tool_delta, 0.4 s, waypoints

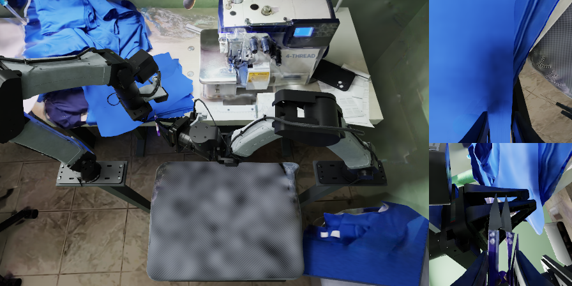R -171 665 348, -85 12 52, -6 95 -32, 22. L -244 706 399, 0 100 1, 60 1 -80, 20. Camera 748, -1 92 39, 100 1 0

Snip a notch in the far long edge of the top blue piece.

R500500500500500500501 L498473469499498499507
